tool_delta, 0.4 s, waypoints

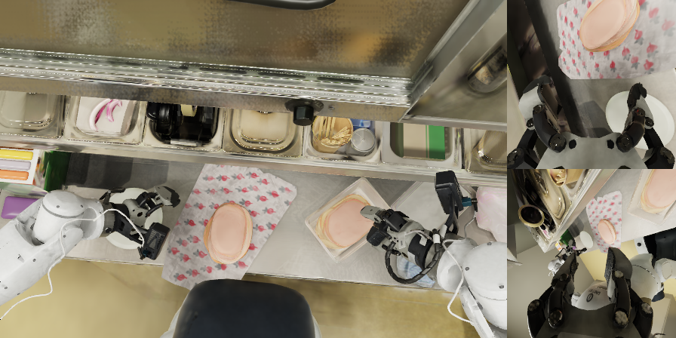R 208 762 115, -46 74 48, 51 67 -54, 44. L -198 984 158, 69 71 15, -40 54 -74, 103. Camera 1118, 0 96 26, 100 0 0

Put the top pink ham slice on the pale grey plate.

R500500500500500500501 L527500554467495542495
